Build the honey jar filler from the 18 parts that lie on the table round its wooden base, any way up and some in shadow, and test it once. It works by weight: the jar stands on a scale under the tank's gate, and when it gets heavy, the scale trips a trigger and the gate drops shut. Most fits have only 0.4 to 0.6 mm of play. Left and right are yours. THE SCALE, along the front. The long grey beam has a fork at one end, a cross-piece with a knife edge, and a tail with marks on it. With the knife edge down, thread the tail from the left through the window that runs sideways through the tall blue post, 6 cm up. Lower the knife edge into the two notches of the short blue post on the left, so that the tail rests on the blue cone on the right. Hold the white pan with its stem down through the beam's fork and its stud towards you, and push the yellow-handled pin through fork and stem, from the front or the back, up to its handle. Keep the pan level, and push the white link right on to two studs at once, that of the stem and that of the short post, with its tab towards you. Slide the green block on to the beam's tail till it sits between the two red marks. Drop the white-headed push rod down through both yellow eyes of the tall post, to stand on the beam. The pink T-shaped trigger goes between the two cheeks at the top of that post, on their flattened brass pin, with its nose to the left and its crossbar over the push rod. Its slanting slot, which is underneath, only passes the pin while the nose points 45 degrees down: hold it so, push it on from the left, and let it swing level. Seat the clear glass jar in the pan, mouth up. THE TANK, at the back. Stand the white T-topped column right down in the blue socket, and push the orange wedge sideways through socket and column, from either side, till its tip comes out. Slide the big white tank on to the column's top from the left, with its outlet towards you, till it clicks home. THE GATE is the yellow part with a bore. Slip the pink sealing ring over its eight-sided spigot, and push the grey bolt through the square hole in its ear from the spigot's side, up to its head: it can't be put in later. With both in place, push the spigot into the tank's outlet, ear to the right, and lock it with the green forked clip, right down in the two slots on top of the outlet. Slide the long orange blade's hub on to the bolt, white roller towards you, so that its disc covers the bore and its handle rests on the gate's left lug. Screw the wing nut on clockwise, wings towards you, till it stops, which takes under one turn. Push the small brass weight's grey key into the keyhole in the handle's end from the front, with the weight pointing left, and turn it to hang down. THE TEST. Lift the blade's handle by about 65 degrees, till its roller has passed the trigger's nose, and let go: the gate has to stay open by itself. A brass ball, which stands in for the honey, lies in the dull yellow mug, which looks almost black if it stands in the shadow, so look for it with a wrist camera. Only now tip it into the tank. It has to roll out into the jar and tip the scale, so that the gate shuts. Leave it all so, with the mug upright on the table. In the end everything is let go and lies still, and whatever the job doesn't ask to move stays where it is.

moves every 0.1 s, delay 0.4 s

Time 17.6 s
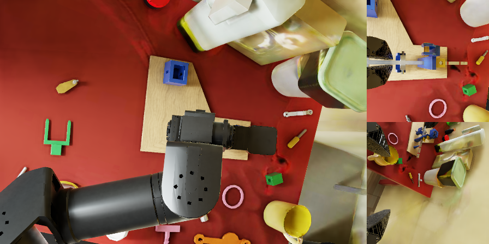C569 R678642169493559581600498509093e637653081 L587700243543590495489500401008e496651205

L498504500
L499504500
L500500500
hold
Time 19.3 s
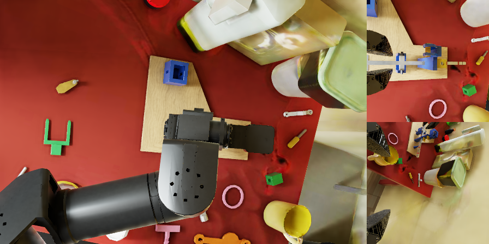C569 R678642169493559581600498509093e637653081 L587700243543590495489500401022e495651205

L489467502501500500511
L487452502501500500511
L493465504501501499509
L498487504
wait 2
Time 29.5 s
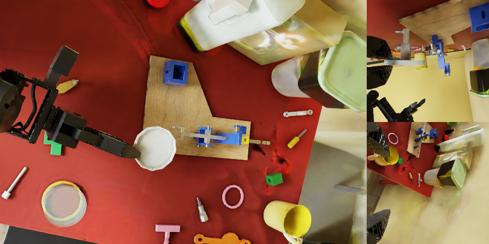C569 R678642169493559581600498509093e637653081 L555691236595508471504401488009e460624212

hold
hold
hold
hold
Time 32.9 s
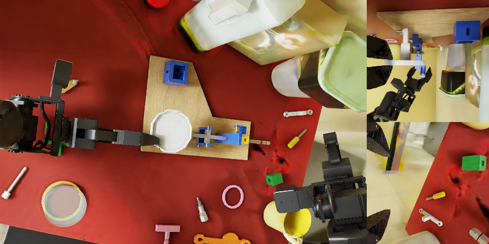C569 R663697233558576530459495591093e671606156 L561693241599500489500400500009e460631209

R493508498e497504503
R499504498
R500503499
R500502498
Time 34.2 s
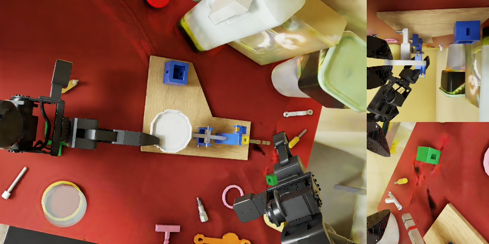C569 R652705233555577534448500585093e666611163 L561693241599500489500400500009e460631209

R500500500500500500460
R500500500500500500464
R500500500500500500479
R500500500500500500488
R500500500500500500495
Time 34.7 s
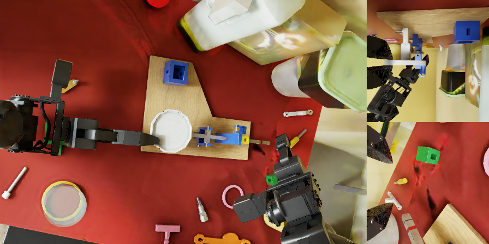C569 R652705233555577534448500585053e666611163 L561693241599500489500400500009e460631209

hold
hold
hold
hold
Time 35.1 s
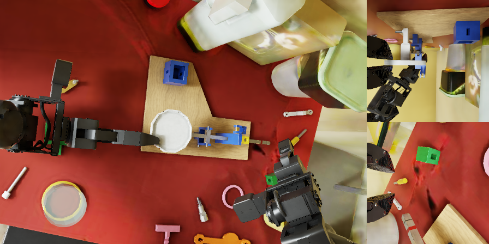C569 R652705233555577534448500585036e666611163 L561693241599500489500400500009e460631209

R503505500500499500500
R506510501500497500500
R509513500500497500500
R510513500500498500500
R510513501500497500500
R508510500
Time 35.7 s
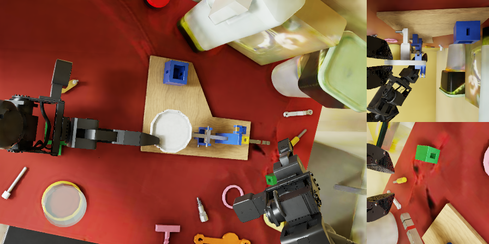C569 R652708234553577536445499583036e666612162 L561693241599500489500400500009e460631209

R510510500
R509511503
R509511505
R505507505
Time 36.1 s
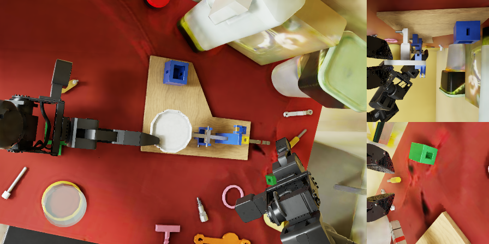C569 R655712235552577538442499582036e666613161 L561693241599500489500400500009e460631209

R503504504
R502503504
R501501504500500501464
R500499503500500501464
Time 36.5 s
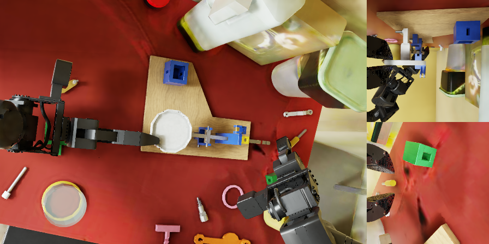C569 R658717236552577537442500582036e666614161 L561693241599500489500400500009e460631209

R499499501500500501472
R498498500500500501489
R500497501501500500489
R500497501501500500489
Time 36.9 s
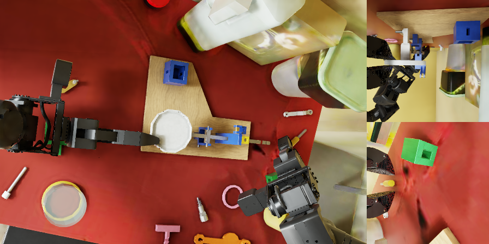C569 R659717237552577537442500582011e666615161 L561693241599500489500400500009e460631209

R501492501
R502488500
R501472500
R500460500
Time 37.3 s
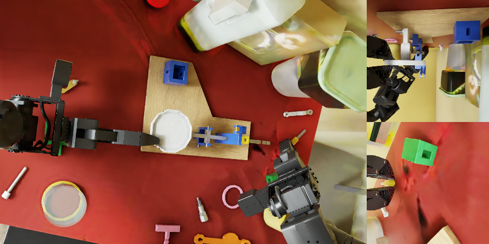C569 R658717237552577538442499581011e666614161 L561693241599500489500400500009e460631209

R493452494
R485449487
R487468492
R496488499
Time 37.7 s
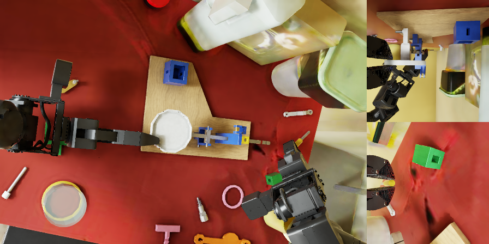C569 R658708235552577537442500582011e668610159 L561693241599500489500400500009e460631209

R502498500
R502498500
R501498500
R501498500
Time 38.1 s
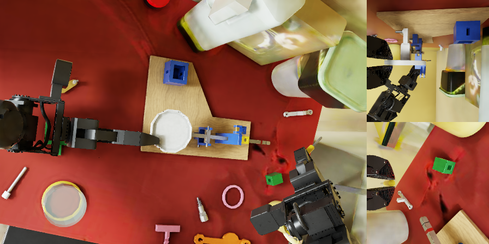C569 R654696232552577538442499581011e671604156 L561693241599500489500400500009e460631209

R501498500
hold
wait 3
R487501500501496500490e498500503
R455502498503484500490e494499511
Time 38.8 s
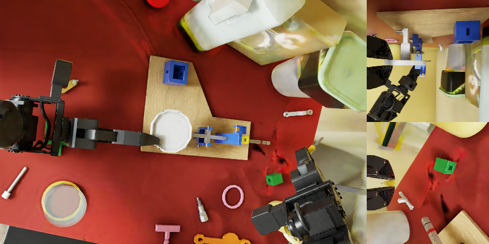C569 R654695232552577539442498581011e671604157 L561693241599500489500400500009e460631209

R413504488504470502490e488498520
R386503470505462506490e484497524
R384499453504462509490e483497525
R404496445501469510490e484496521
R439495458499480508490e489497514
R475498480499492503490e495498506
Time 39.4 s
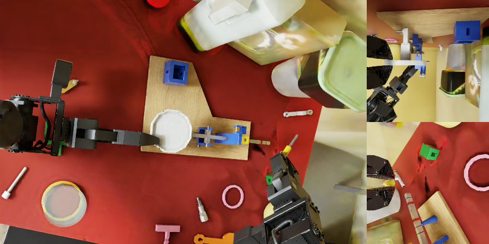C569 R619695226527574562415489551011e667603162 L561693241599500489500400500009e460631209

R495500495
R499502498
R499502499
R500502499
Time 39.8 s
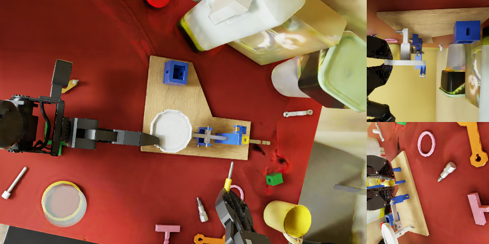C569 R598693214505575566406481530011e663602167 L561693241599500489500400500009e460631209

hold
hold
hold
R485507508501496501490e491505509
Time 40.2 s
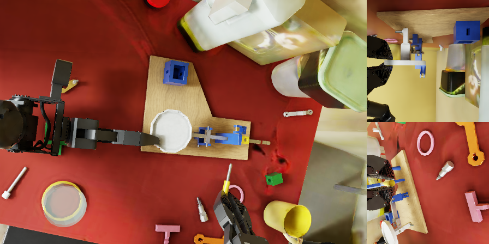C569 R597694213505575566406481529011e659605171 L561693241599500489500400500009e460631209

R451520524506489505490e468520528
R417524535510485509490e448533540
R421517527509487509490e451531531
R458506512504494506490e476515513
R489500504
R498497503
R498496503
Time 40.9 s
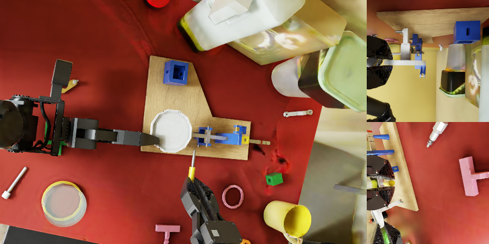C569 R574702223487568572405471511012e650610178 L561693241599500489500400500009e460631209

R498496503
R498496503
R498497502
R499498501
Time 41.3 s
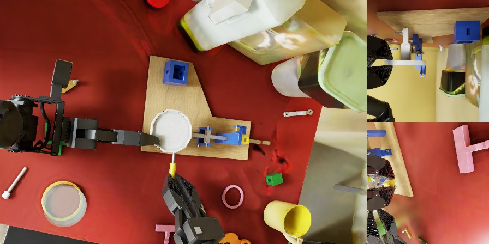C569 R571702223486568572405469510012e646613180 L561693241599500489500400500009e460631209

hold
hold
hold
L500500499
L501500499
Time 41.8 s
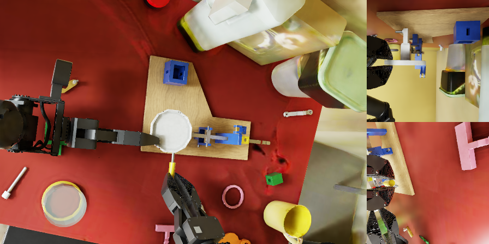C569 R571702224485567573406469510012e646613181 L561693241599500489500400500009e460631209

L502501499
L503501498
L503501498
L503500498
L503500499
L503500499
L503500499
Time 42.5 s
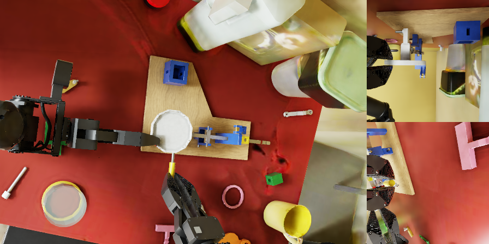C569 R571702224485567573406469510012e646613181 L562693241599500489500400500009e460631209

L504500499
L504500498
L504500498
L503500499
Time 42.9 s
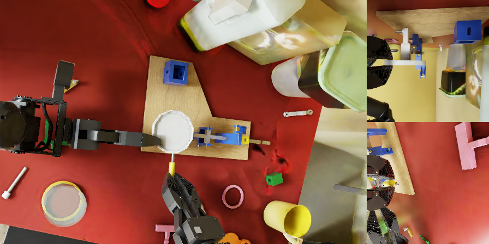C569 R571702224485567573406469510012e646613181 L563693241599500489500400500009e460632209

L504500499
L505500499
L500500500
L500500500
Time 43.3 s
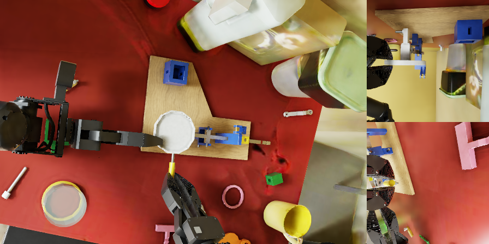C569 R571702224485567573406469510012e646613181 L563693240599500490500400500009e460632209

hold
hold
hold
L501500498
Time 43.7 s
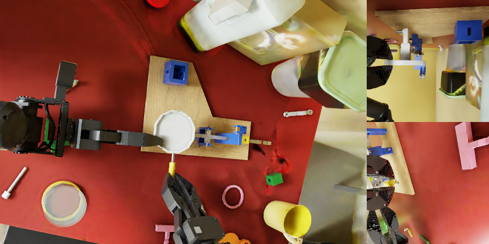C569 R571701224485567573406469510012e646613181 L563693241599500490500400500009e461632209

L502500498
L503500498
L500500500
L500500500
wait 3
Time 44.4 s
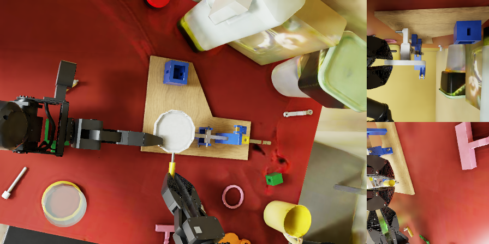C569 R571701224485567573406469510012e646613181 L563694241599500490500400500009e461632209

L500500500
L499500500
L498500500
L497500500
L497500501
L496499500
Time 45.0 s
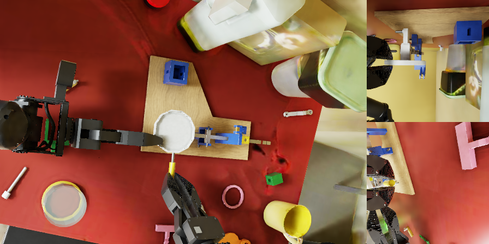C569 R571701224485567573406469510012e646613181 L563694241599500489500400500009e461632209

L496498499
L497498500
hold
hold
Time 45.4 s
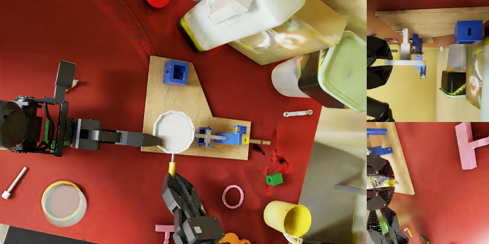C569 R571701224485567573406469510012e646613181 L563693240599500489500400501009e461632209

hold
L499500502
L500500502500499499492
L501500502
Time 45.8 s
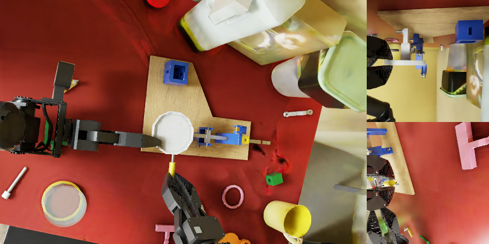C569 R571701224485567573406469510012e646613181 L562693240599500489500400500009e460632209

L502501501
L503500500
L503500500
L503500499
L503501499
L503500499
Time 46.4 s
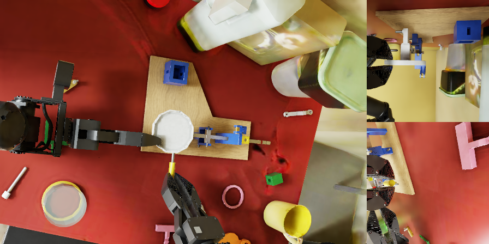C569 R571701224485567573406469510012e646613181 L563693241599499490499400500009e460632209

L503500499
L503500499
L500500500
hold
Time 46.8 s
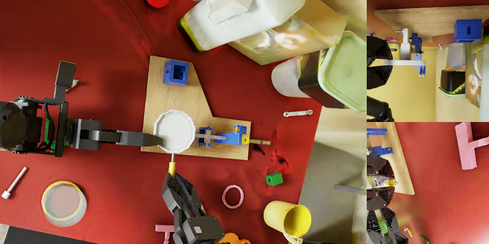C569 R571701224485567573406469510012e646613181 L563693241599500490500400500009e461632209

hold
hold
hold
L502501499
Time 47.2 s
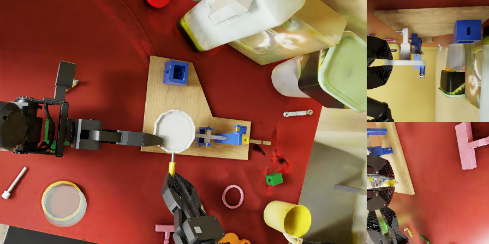C569 R571701224485567573406469510012e646613181 L563693241600499490499400500009e461632209

L502501499
L503500499
L500500500
hold
hold
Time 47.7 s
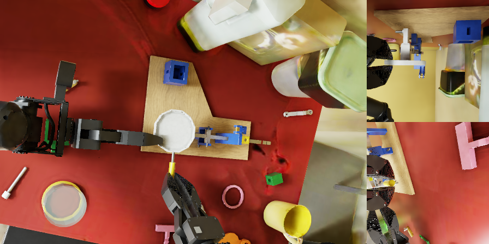C569 R571701224485567573406469510012e646613181 L563693241600499490499400500009e461632209

hold
hold
L499500500
hold
L498500500
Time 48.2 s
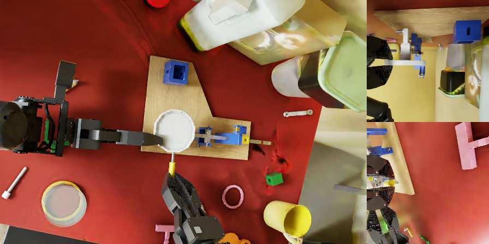C569 R571701224485567573406469510012e646613181 L563693241599499490499400500009e461632209

L497500500
L497500500
L497500500
L497499498
L497499498
L498500500
hold
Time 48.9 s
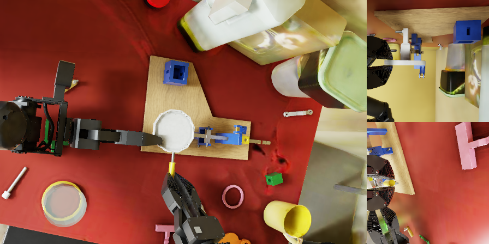C569 R571701224485567573406469510012e646613181 L563693241599499490499400500009e461632209

hold
hold
hold
L499502499500500501492
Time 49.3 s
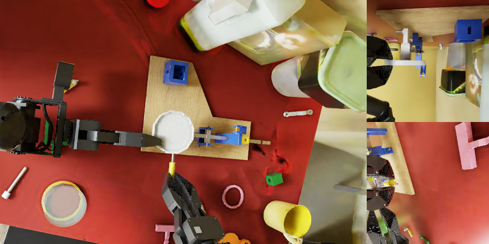C569 R571701224485567573406469510012e646613181 L562693240599499490499400501009e460632208

L499502498
L500500498
L502500499
L502500500
L503500500
L503500500
L503500500
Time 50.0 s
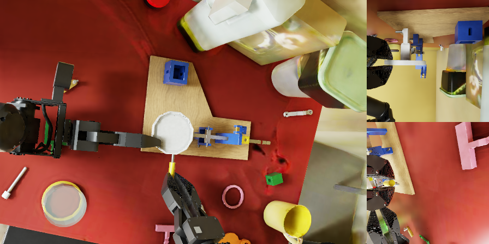C569 R571701224485567573406469510012e646613181 L562693240599500490500400500009e460632208

L503500500
L503500500
L503499499
L503499499
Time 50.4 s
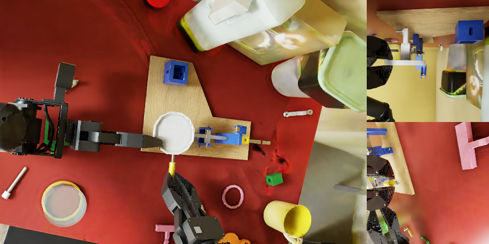C569 R571701224485567573406469510012e646613181 L563693240599500490500400500009e460632208

L504499499
L503499500
L504499500
L504499500
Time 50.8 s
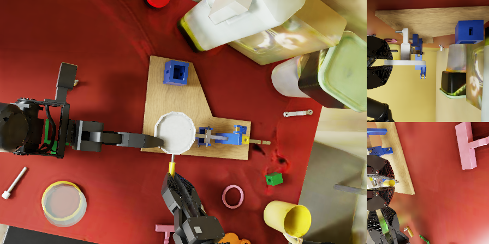C569 R571701224485567573406469510012e646613181 L564694240599500490500400500009e461632208

L504499500
L503499500
L503499500
L504499500
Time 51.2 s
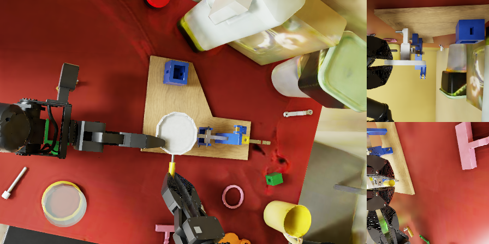C569 R571701224485567573406469510012e646613181 L565694240599500490500400500009e461632209

L504499499
L504499499
L502499500
L502499500
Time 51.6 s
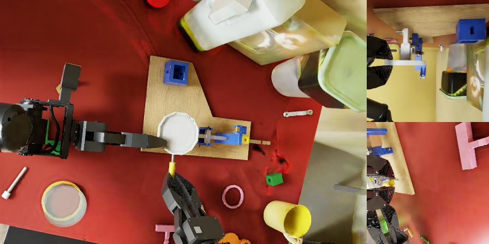C569 R571701224485567573406469510012e646613181 L566694240599500490500400500009e461633209

hold
hold
hold
hold
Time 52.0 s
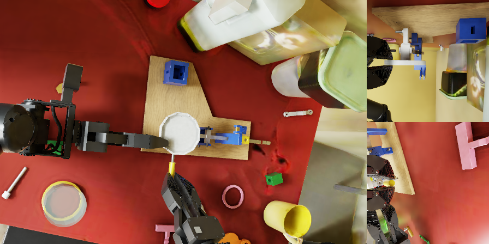C569 R571701224485567573406469510012e646613180 L567693240599500490500400500009e461633209

hold
hold
L500499500
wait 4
R501500501
R501500502
R501500502
R501500503
R501499503500501500490
R501499503e506504495
R500499504e507504494
R500500504
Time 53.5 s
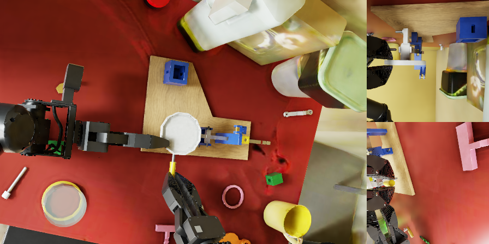C569 R572702224486568572406469510012e647613180 L567693240599500490500400501009e461633209

R499499504
R499500503
R500500503
R500500504
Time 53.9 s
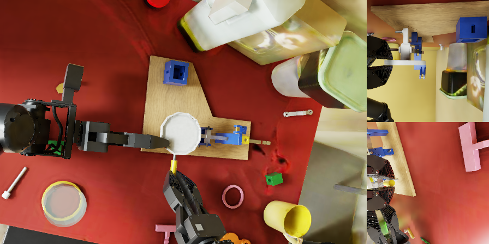C569 R572701225486567573406469511012e648613179 L567693240599500490500400501009e461633209

R500499504
R500499505
R500499505
R500499505e505501496
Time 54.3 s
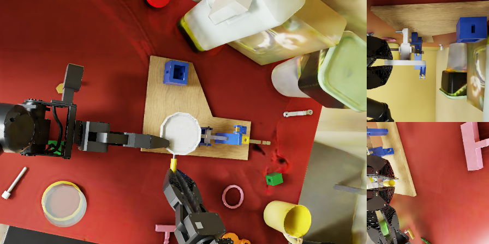C569 R572702226486568572406469511012e648613179 L567693240599500490500400501009e461633209

R501499504e505502496
R501499503
R500500504
R500500504
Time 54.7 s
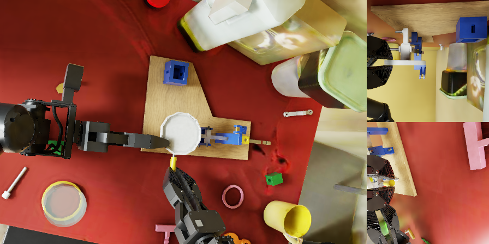C569 R572701227486567572406469511012e648613179 L567693240599500490500400501009e461633209

R501500504
R501500504
R501499504
R501499505
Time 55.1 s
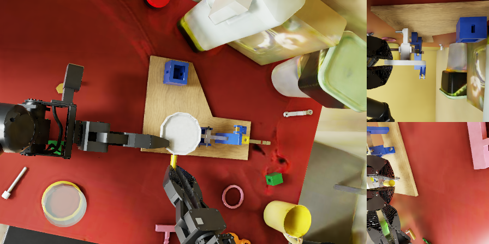C569 R572702228486567572406469511012e649614178 L567693240599500490500400501009e461633209

R501500505
R501500505
R501500504
R501499504
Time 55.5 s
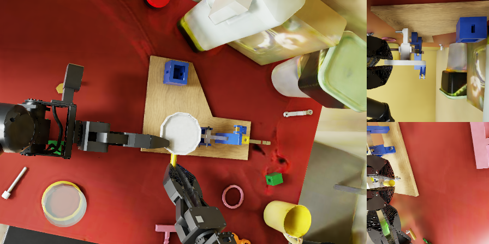C569 R572702229486568572406469511012e649613178 L567693240599500490500400501009e461633209

R501499504
R501500504
R501500505
R501500505
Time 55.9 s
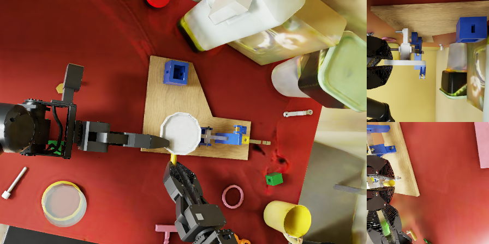C569 R572702230486567572406469511012e649613178 L567693240599500490500400501009e461633209

R501499504
R501499504
R501500504
R501500505
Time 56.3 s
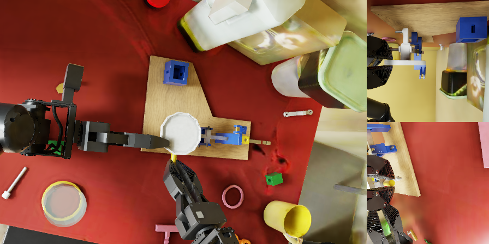C569 R572702231486567572406469511012e649613178 L567693240599500490500400501009e461633209

R501500505
R501499504
R501499503
R501500503
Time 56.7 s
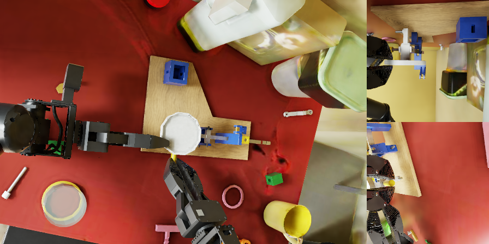C569 R572702232486567572406469511012e649613178 L567693240599500490500400501009e461633209

R501500504
R501500505
R501499504
R501499504
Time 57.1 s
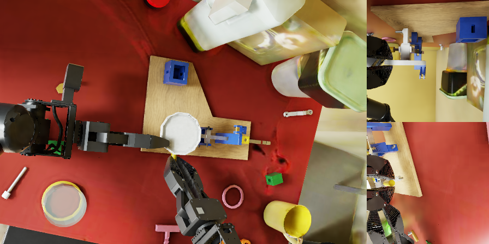C569 R572702233486567572406469511012e649612178 L567693240599500490500400501009e461633209

R501500504
R501500505
R501499504
R501499504
